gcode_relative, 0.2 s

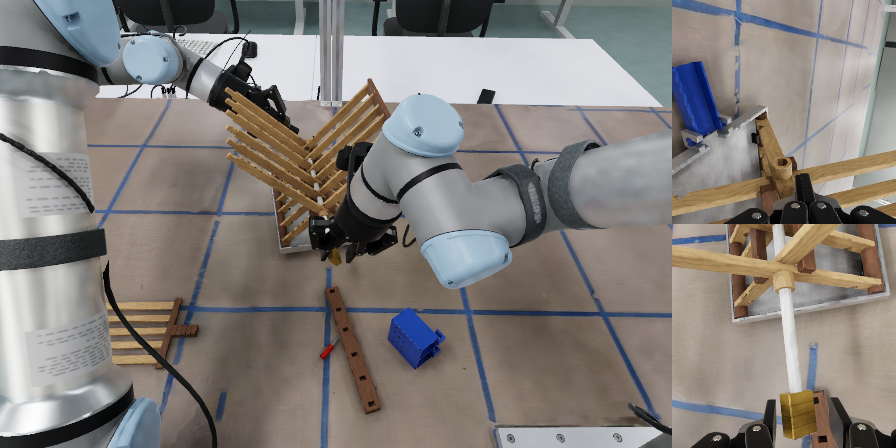R 351 -18 107, 23 29 -93, 11 -96 -27, 40. L 670 77 133, -13 -87 -48, 9 -49 87, 0. Camera -88 -10 630, 70 -1 -72, 0 -100 1

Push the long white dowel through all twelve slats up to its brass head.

T1 G91 G1 X-0.3 Y-1.7 Z0.4 A11.1 B-0.9 C-0.2 S39.7
T2 G91 G1 X0.0 Y0.0 Z0.0 A0.0 B0.0 C0.0 S0.0
